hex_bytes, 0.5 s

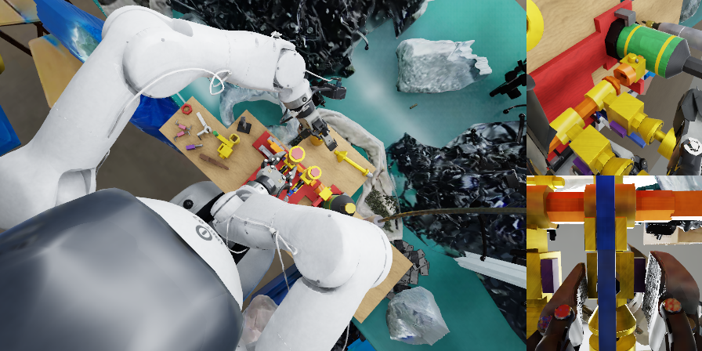R 74 802 104, 56 58 58, -72 1 69, 43. L 167 779 164, 51 65 -56, 41 -76 -51, 99. Camera 985, 0 100 8, 100 0 0

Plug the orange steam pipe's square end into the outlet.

7E57CC7FE7F481480EFFF8008008008008008002B4
